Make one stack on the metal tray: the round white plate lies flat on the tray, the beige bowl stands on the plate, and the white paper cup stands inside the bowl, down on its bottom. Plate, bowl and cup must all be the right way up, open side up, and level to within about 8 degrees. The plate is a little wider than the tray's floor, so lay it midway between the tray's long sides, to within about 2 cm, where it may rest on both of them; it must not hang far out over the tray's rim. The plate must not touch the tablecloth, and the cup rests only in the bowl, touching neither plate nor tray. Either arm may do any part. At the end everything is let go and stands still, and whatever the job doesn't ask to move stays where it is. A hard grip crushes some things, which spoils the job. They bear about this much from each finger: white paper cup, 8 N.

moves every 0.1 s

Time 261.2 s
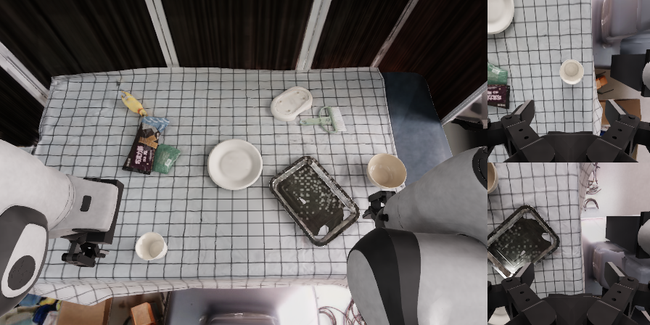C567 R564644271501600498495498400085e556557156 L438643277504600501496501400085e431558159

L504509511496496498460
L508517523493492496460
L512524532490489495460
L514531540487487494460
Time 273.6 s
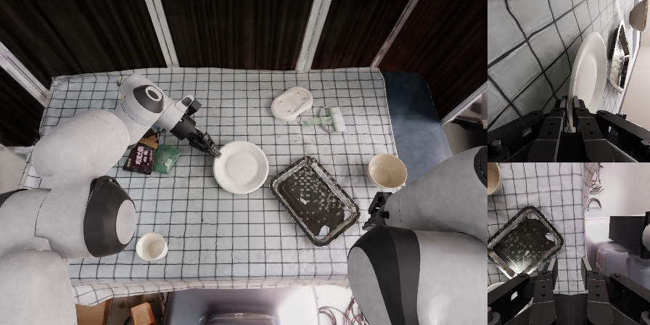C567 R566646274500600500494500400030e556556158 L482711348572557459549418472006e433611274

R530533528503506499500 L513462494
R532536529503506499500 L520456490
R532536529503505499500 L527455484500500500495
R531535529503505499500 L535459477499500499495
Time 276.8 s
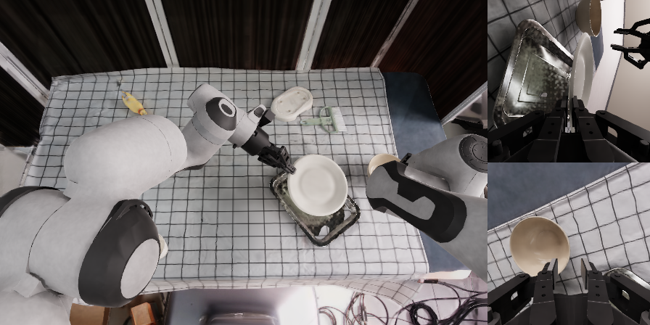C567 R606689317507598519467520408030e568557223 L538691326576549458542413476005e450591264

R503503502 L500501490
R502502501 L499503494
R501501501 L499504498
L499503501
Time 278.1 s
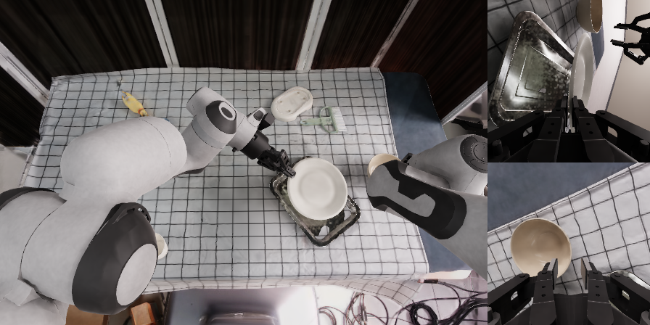C567 R607690317507598519468520408030e568558224 L537691324576549458543413476005e450589262

L501501502
hold
hold
hold
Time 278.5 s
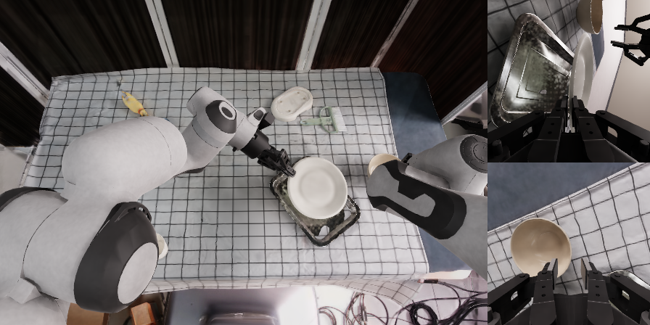C567 R607690318507598519468520408030e568558224 L537692324576549458543413476005e450590263

hold
L501499498
L500498498
L500498498
L500498499
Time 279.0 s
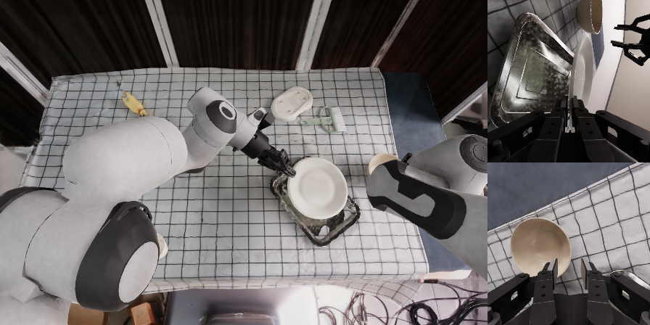C567 R607690318507598519468520408030e568558224 L537692324576549458543413477005e450590263

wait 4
L501510495
L502518492
L503525490
L503524490
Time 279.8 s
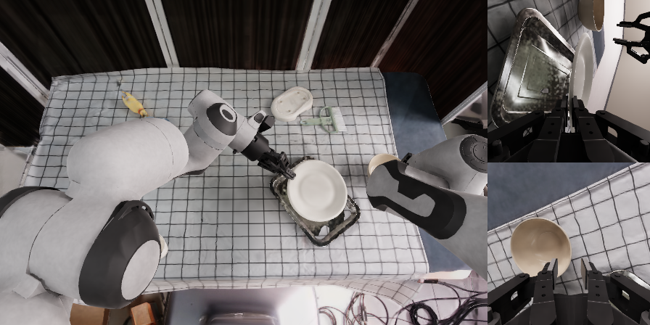C567 R607690318507598519468520408030e568558224 L537695323576548456542412477005e451591264

L504524493
L503521497
L503518499
L503516500
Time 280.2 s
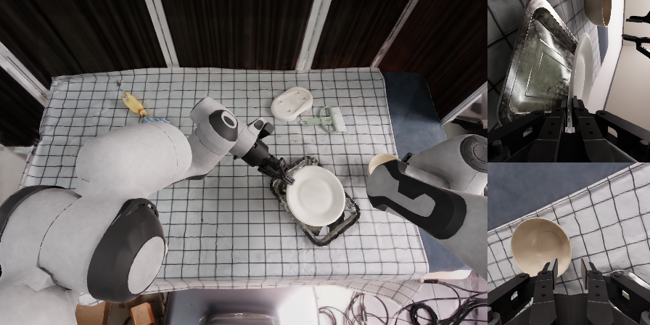C567 R607690318507598519468521408030e568558223 L537700321576548456542412477005e451594265

L503513501
L503512502
L504513502
L504513503
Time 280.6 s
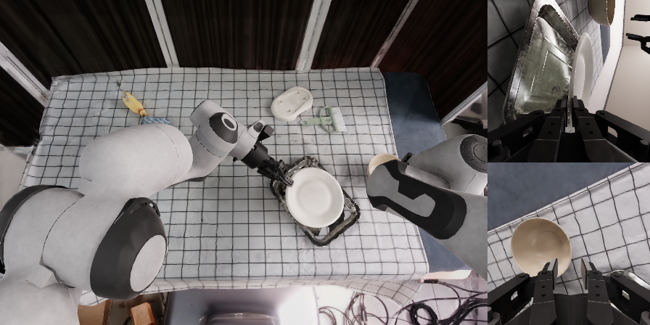C567 R607690318507598519468521408030e568558223 L537702321576548456542412477005e451595266

L504512503
L504509503
L505507504
L505505504
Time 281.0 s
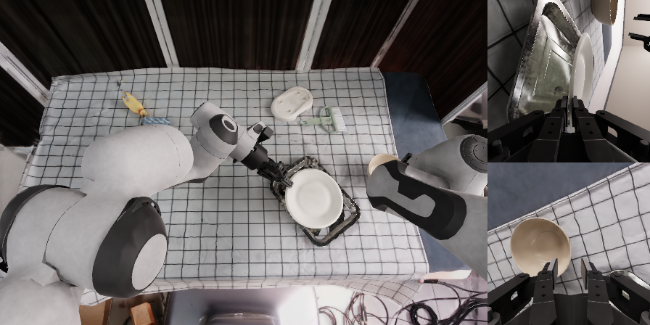C567 R607690317507598519468520408030e568557223 L537704320576548456542412477005e451596266

L505505504
L504505504
L504504503
L503503502
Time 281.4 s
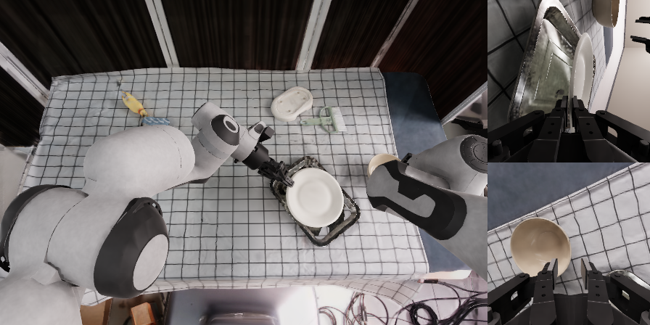C567 R607690317507598519468520408030e568557223 L538705321576549457543413477005e452596266

L501502501
hold
hold
hold
hold
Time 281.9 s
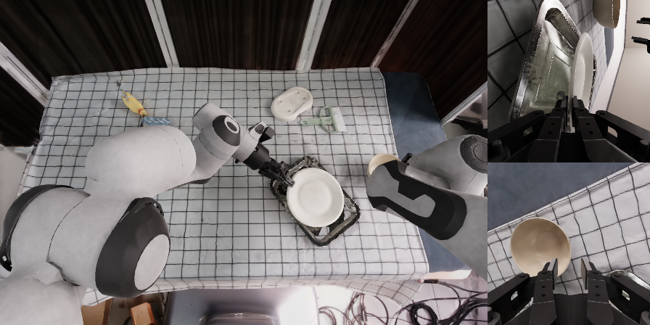C567 R607690317507598519468520408030e568558224 L538705321576549457543413476005e452596266

R501515502 L499499500500500499519
R503529504 L499499500500500499519
R504540507 L499499500500500500518
R507548511 L499500500500500500509
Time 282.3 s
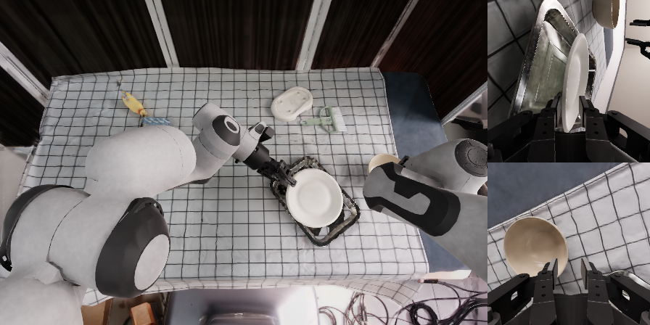C567 R606695317506598519466520408030e569559226 L539705321576549458543413476024e452596266

R508545512 L491496504
R509540514 L482492509
R509527514 L474480512
R508516513 L469470512
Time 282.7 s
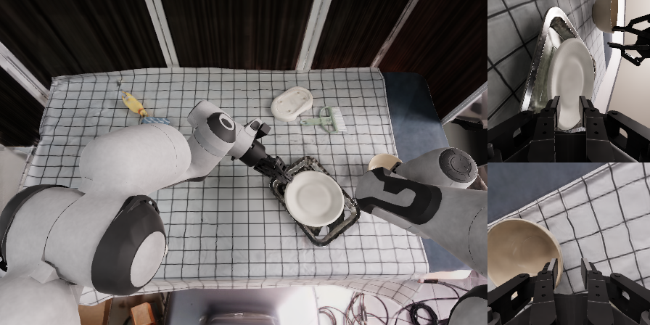C567 R606705317506598518466519408030e571563233 L535703325578548459542412477024e450596266

R507509512502498499500 L468465509500503500500
R506505511502498499500 L464463499504505500500
R506505509 L461464490507507500500
R505505508 L457466482509509500500
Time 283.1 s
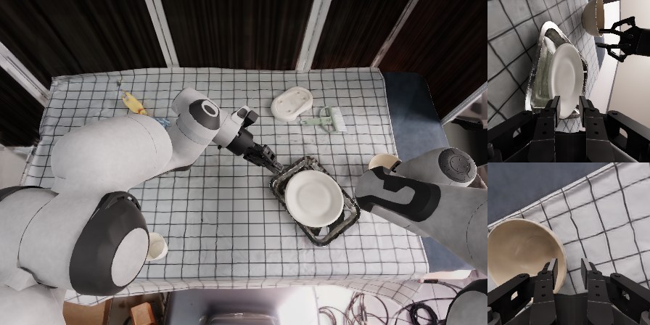C567 R607705319506598519466520408030e572564235 L527694329579547460539412472024e445591265

R505506507 L453470473511510500500
R503506505 L450473467512511500500
R502504503 L448475464513511499500
R501502501 L460481467509509500500
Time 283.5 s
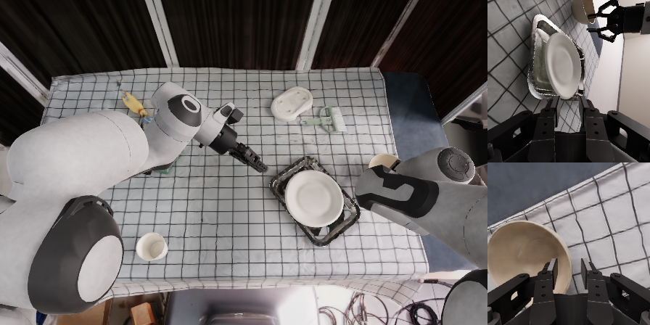C567 R608707320506598520468521408030e572566236 L515688326577550460533415458024e441583260

L460482467510509500500
R499498500 L459483466511509499500
R499498499 L455483464512510499500
R499498499 L450485463513511499500
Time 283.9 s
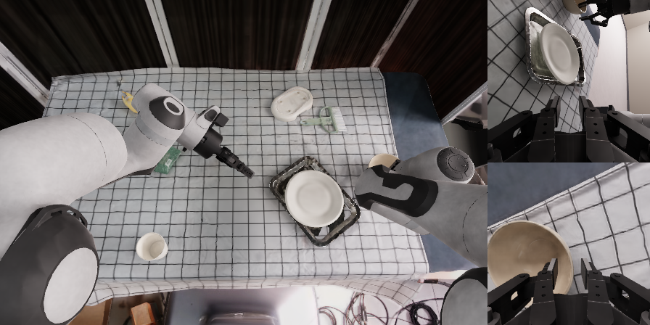C567 R608707321507598520468521408030e572566237 L505684321576552461527420446024e437576255

R499498498 L447487462514511498500
R499498498 L449490462514511498500
R499498498 L449492462514511498500
R499498498 L449493461514511498500
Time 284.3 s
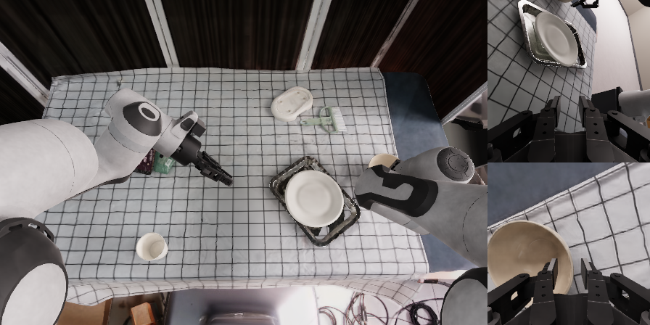C567 R608707321507598520468521408030e572566237 L492683316575555462518429432024e433570249

R499498498 L452494462514511498500
R499498498 L452493462514511498500
R499498498 L451493462514511498500
R499498498 L453493463513510498500
